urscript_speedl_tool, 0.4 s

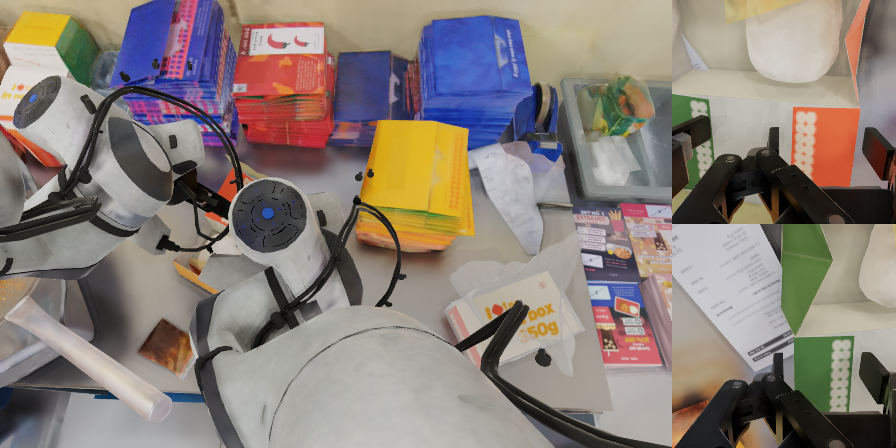R -86 679 267, -8 95 29, -87 -21 45, 62. L -198 678 332, 33 94 9, -82 23 52, 66. Camera 753, 1 91 41, 100 -1 0

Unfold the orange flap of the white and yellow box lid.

speedl(in_tool([0.008, -0.003, 0.014, -0.01, 0.01, 0.01]), a=5) # right
rq_move(78) # right
speedl(in_tool([0.007, 0.002, 0.014, 0.00, 0.00, 0.00]), a=5) # left
rq_move(67) # left
